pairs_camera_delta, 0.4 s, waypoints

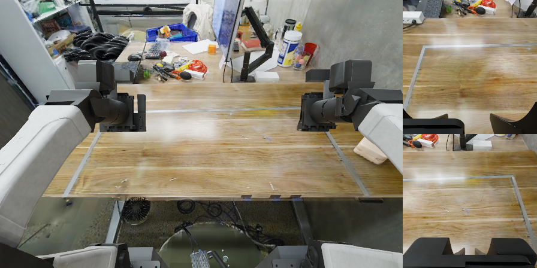R 305 -16 571, 3 -5 100, 100 1 -3, 16. L -210 -15 572, 2 -5 100, 100 -1 -2, 74. Camera 620, -2 -69 -72

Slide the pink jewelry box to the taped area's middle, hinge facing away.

R: position x=+51 y=+30 z=+14 rotation rx=+0.2 ry=+1.8 rz=+1.4 grip=-16
